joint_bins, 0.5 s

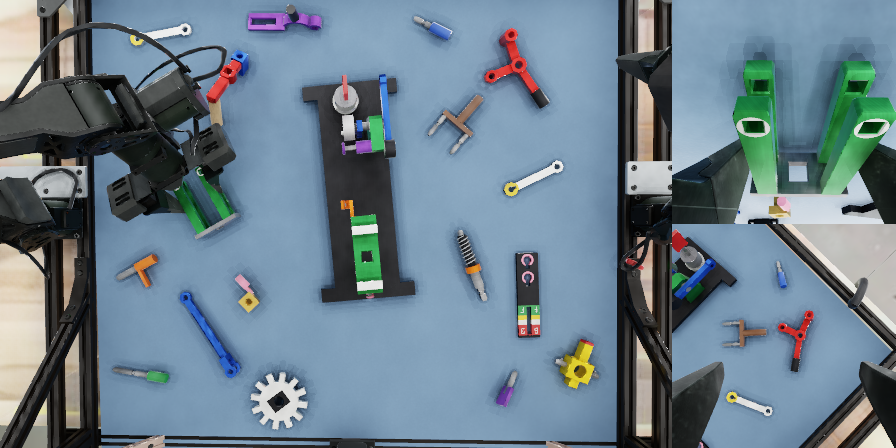R joints -42 70 88 -82 0 1, 170 -282 301, 30 33 -89, 74 -68 0, 80. L joints 30 88 38 -43 29 -89, 31 235 34, -44 -24 -87, 49 -87 0, 60. Camera 4 2 697, -2 3 -100, 0 -100 -3

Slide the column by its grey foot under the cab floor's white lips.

128 128 128 128 128 128 255 128 112 146 94 128 128 60
